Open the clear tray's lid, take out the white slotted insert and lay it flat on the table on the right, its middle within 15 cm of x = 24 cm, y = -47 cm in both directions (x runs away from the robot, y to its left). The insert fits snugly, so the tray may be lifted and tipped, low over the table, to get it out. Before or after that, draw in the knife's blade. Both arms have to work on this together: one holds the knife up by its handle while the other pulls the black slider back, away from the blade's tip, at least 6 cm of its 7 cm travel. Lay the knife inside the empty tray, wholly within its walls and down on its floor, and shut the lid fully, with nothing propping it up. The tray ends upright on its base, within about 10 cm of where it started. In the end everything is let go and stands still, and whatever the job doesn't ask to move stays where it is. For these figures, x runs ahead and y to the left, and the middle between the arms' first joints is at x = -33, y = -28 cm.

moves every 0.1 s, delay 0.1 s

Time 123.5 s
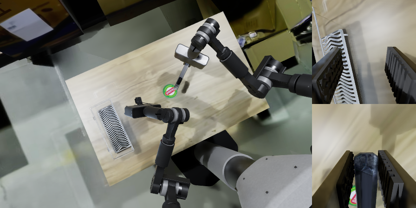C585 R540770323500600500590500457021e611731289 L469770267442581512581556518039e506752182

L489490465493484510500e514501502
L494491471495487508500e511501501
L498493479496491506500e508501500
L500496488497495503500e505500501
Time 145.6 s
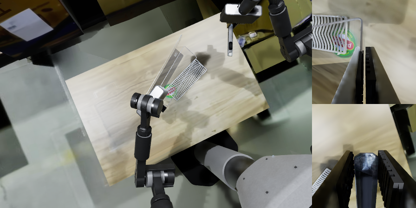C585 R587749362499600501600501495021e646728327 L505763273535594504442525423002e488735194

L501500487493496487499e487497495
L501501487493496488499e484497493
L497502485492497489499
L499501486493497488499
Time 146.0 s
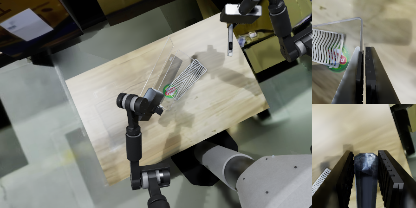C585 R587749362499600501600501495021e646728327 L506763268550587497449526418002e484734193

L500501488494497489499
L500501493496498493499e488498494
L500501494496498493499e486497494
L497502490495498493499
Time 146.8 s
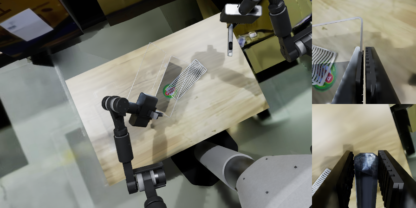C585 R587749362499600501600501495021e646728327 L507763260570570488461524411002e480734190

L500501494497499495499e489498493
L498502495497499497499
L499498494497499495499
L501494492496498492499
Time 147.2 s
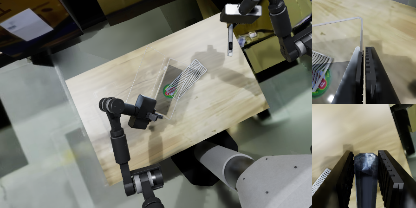C585 R587749362499600501600501495021e646728327 L507763258576564486464523410002e478734188

L500491493496498493499
L500489493496499494499
L500493496498499497499
Le495499497
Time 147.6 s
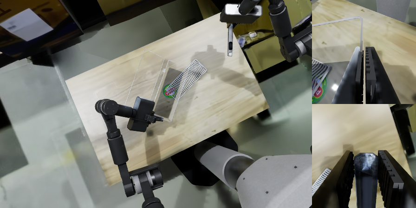C585 R587749362499600501600501495021e646728327 L507760255582556484468520407002e477734187

Le495499497
hold
hold
hold
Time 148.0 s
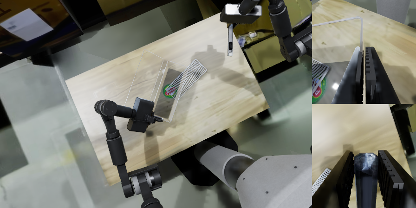C585 R587749362499600501600501495021e645728326 L507760254582555484468520407002e476734187

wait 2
R494500497e496498499
R478502488498502500490e486497495
R458504476497504501490e472493490
R439504462496505501490e461490484
R427502449496505501490e452486479
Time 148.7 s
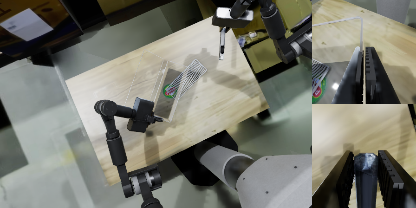C585 R575750355499600498599501489021e638726324 L507760254582555484468520407002e476734187

R423500439497506500490e449482474
R422497429498506500490e446478470
R426494425500505499490e448475467
R436494428502505498490e453473466
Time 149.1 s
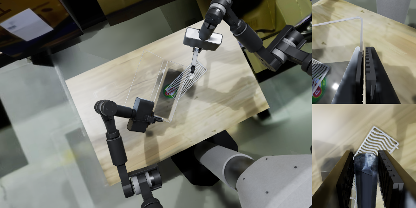C585 R544751330498600494597500477021e618719313 L507760254582555484468520407002e476734187

R446492433503505499490e460474468
R457492440503504500490e468477471
R470494455503503500490e477482477
R484496474503502499490e486488486
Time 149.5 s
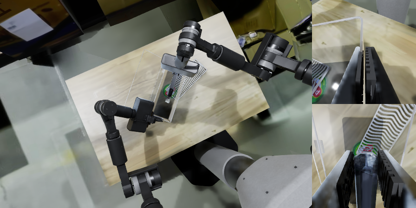C585 R523749305499600499595500469021e603709302 L507760254582555484468520407002e476734187

R494497488e494495494
R498499497
hold
hold
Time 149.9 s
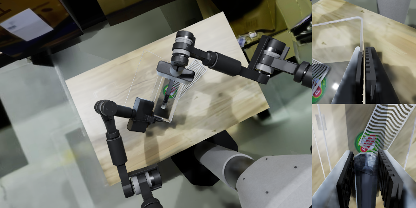C585 R520748300500600500595500468021e600708298 L507760254582555484468520407002e476734187

hold
R499520500e504511497
R499560500e511529490
R503569499e513534488
R505538497e508519493
R502511497
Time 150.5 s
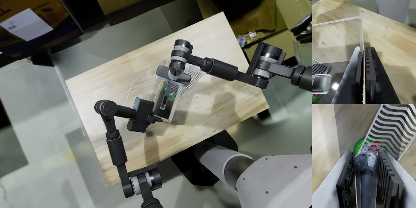C585 R520767300500600501595500468021e603715295 L507760254582555484468520407002e476734187

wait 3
R501503501
R501507501
R500509500499500501490
R501509500
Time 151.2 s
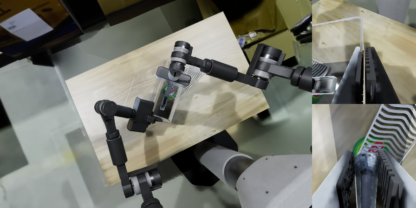C585 R519770300499600501595501468021e603716295 L507760254582555484468520407002e476734187

R501505500500500500514e503499505
R500502500500500500512e501497505
R501500502501500500506
hold
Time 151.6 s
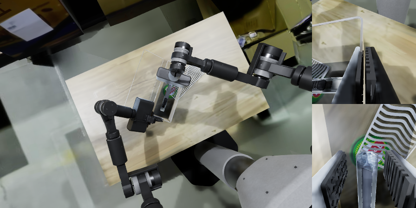C585 R519772300499600500595501468033e604717296 L507760254582555484469520407002e476734187

hold
hold
R500495500
R500489500
R499487501
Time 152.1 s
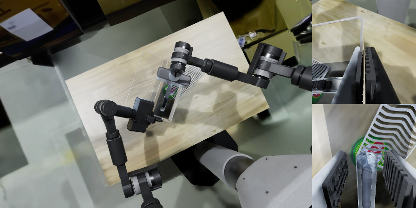C585 R520771300499600500595501468032e604717296 L507760254582555484468520407002e476734187

R499487501
R500487500e498490508
R499487500e499489509
R500486503
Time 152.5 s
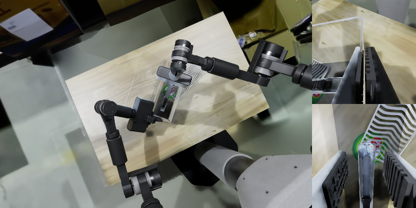C585 R519765299499600500595501468032e604714298 L507760254582555484468520407002e476734187

R500486502
R500487501
R500488500
R499487500
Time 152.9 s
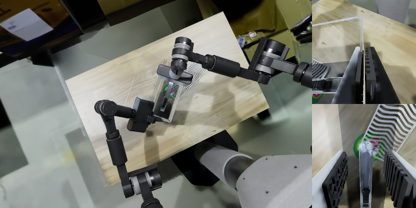C585 R520760300499600500595501468032e603711300 L507760254582555484468520407002e476734187

R499487500e498488507
R499487500e498488508
R500486503
R500486502
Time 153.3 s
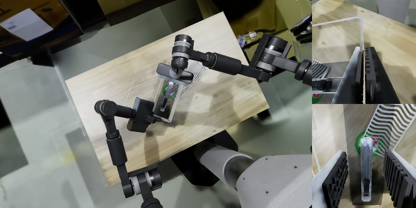C585 R519755300499600500595501468032e602708302 L507760254582555484468520407002e476734187

R500487501
R499492500
R499498500
hold
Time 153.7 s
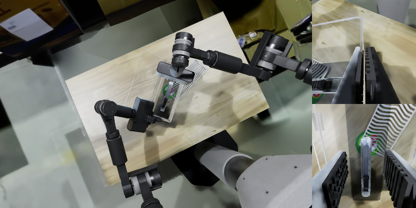C585 R520751300499600500595501468032e602706303 L507760254582555484468520407002e476734187

hold
R504498504e503500505
R514493516499498501500e513503518
R528487531499497502500e526505533
R544482542499496502500e539506545
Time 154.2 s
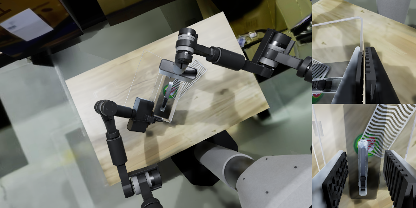C585 R523748303498600499595502470032e606707308 L507760254582555484468520407002e476734187

R557481546500494502500e549505551
R567481544502493501500e556503551
R572482537503492499500e558500546
R569487529503492497500e554497538
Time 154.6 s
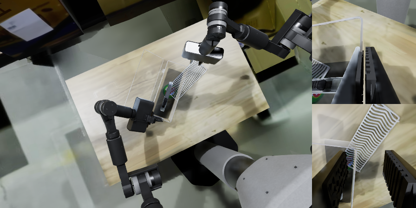C585 R548740319496600498598504481032e625708326 L507760254582555484468520407002e476734187

R559491521502493497500e546496529
R536495513502496498500e529497517
R515498507e513499507
R504500502
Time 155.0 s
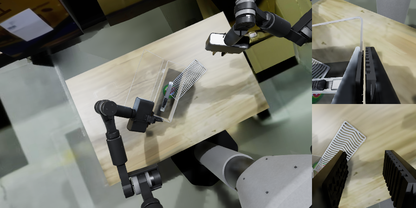C585 R568736326500600500599500489032e641707337 L507760254582555484468520407002e476734187

hold
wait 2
L496502498500498499499e500504495
L485506491501492497499e500514482
L470511481502483495499e501527463
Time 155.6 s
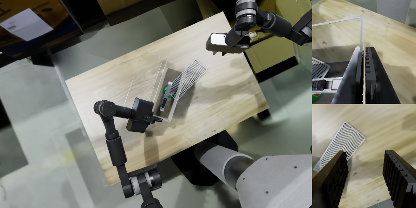C585 R569736326500600501599501490032e642707337 L505760254583554487471521407002e476736184

L455518468501476495499e504536447
L442523453500471496499e507538435
L437525441498470498499e510535430
L437524432497470501499e512529429
